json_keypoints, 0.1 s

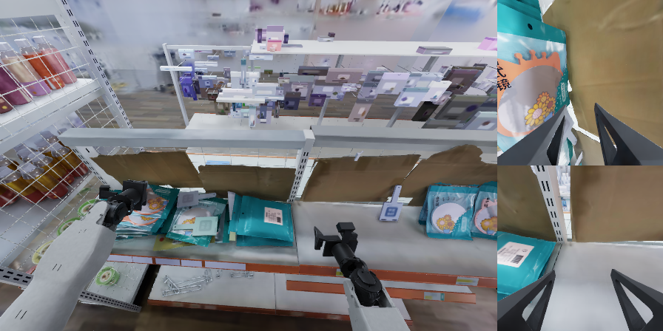R 444 -239 105, 93 2 -38, 2 -100 0, 89. L 578 473 184, 84 11 -53, 54 -20 82, 44. Base. Camera 155 59 723, 71 0 -70, 0 -100 0
{"right": {"points": [333.2, -241.2, 150.6, 443.3, -184.3, 105.4, 445.3, -293.7, 105.1]}, "left": {"points": [477.4, 459.7, 247.8, 595.5, 466.8, 209.9, 560.6, 479.5, 157.7]}, "base": [0.0, 0.0, 0.000]}

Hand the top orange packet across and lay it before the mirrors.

{"right": {"points": [333.2, -241.1, 150.5, 443.3, -184.3, 105.4, 445.3, -293.6, 105.1]}, "left": {"points": [479.1, 461.6, 243.7, 597.5, 469.2, 206.5, 561.9, 482.3, 153.3]}, "base": [-0.2, 0.0, 0.001]}
